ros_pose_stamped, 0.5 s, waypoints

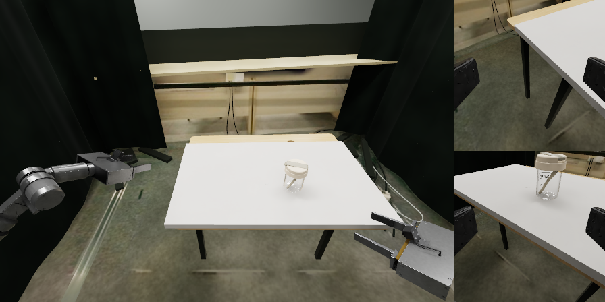R 406 -384 97, 75 60 -26, 63 -78 1, 94. L 684 336 120, 75 -47 -46, -53 -85 -1, 94. Base. Camera 52 0 624, 81 0 -59, -1 -100 -2
right_pose: {position: {x: 0.4056, y: -0.3838, z: 0.0967}, orientation: {x: -0.748, y: -0.267, z: -0.575, w: 0.199}}
right_gripper: {position: 0.0940}
left_pose: {position: {x: 0.6841, y: 0.3357, z: 0.1196}, orientation: {x: 0.822, y: -0.238, z: 0.498, w: 0.140}}
left_gripper: {position: 0.0939}
base: {forward: 0.0000, left: 0.0000, turn_left: 0.000}

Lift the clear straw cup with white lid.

right_pose: {position: {x: 0.4058, y: -0.3841, z: 0.0971}, orientation: {x: -0.751, y: -0.261, z: -0.574, w: 0.197}}
left_pose: {position: {x: 0.6844, y: 0.3352, z: 0.1206}, orientation: {x: 0.821, y: -0.240, z: 0.499, w: 0.140}}
base: {forward: 0.0227, left: 0.0095, turn_left: 0.000}
